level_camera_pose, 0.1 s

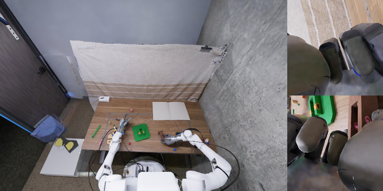R 244 1252 508, -29 75 59, 93 8 36, 49, tips -17 -138 238, -16 -194 238, 4 -138 136, 28 -137 128, 36 -151 114. L -135 1151 705, 90 -16 41, -28 49 82, 95, tips -67 117 222, -70 226 219, -24 140 124, -1 144 121, 16 150 113. Camera 1317, 1 74 67, 100 -1 0
R561813377471575559593508536049t500500500i500500500m500500500r500500500l500500500 L466788426590484541472549582095t500500500i500500500m500500500r500500500l500500500

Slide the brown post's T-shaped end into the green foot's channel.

R560814378471576559593508536047
